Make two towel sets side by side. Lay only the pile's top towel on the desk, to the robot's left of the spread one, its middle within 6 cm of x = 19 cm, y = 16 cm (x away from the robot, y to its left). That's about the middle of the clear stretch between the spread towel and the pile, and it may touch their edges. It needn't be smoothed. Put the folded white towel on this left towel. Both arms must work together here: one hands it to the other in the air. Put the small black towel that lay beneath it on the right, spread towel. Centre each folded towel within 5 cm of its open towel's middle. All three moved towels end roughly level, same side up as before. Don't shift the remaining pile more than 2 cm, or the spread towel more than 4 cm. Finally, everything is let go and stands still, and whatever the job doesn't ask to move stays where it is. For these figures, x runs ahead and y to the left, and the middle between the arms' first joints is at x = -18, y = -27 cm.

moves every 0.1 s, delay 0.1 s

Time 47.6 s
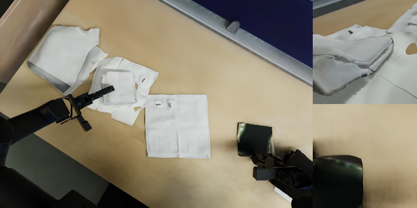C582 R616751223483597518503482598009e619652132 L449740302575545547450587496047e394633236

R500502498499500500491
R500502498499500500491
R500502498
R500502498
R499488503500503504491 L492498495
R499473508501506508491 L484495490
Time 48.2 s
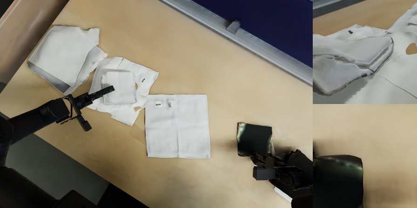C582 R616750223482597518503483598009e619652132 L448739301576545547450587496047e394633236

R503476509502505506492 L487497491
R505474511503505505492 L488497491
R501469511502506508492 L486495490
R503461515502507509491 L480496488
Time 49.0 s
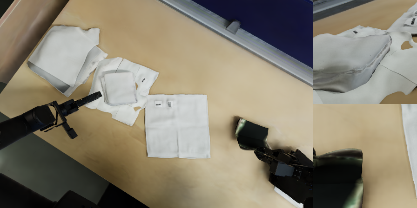C582 R610730232466590528527481594009e621648130 L435734293575545548450587497047e391625232

R470490516503510503491 L487477489
R464491516503509504491e494513500 L485473490
R476495510502505503491e495511501 L492483493
R475495511502505503491 L492484494
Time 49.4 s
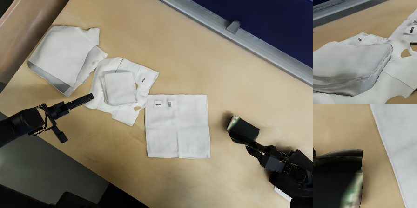C582 R600727238467588535540480589009e620651130 L429725290575545548450587496047e389617229

R473494514502508503491 L491478492
R462491518502508504491 L485473491
R476494511501505502491 L492483494e502483499
R475494511502503501491 L496489496e503488501
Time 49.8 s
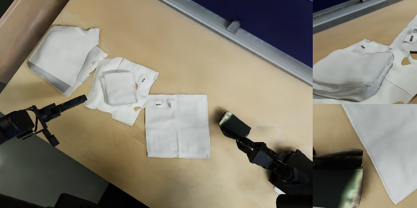C582 R590726243468586540550480584009e618655133 L424717287575545548450587496047e388609226

R472495512501504501491 L496489496
R461494515501503502491 L493485496
R476495510 L497491497
R476495511501501501491e490514513 L500497499
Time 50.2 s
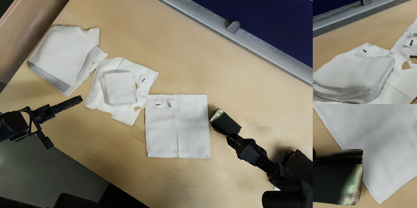C582 R579725247469585542555480581009e615660138 L422712285575546547450586496047e389605225

R473496513501503500491e487518518
R459495515501502501491
R474496509
R475495510501501500491
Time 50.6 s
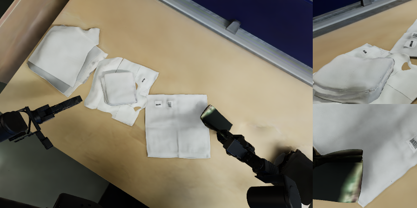C582 R568724251470585543558480579009e610666145 L422712285575546547450587496047e389604225

R473496513501503500491
R460494515501501501491
R475495510
R476495510501501500491
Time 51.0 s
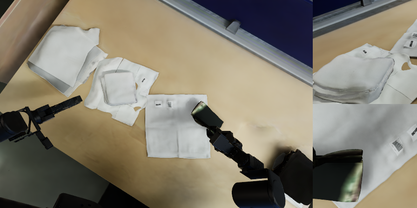C582 R558723255472585544561480577009e605670153 L422712285575546547450587496047e389604225

R473496512501503500491
R461495515501502501491
R476496510
R476497506
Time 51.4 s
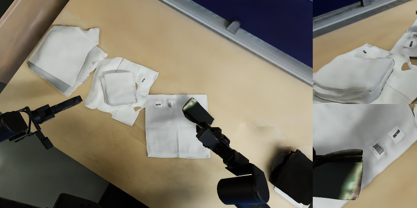C582 R547723259473585546563480575009e598674160 L422712285575545547450587496047e389604225

R472499504500502500491
R460498503
R461501497
R463504490
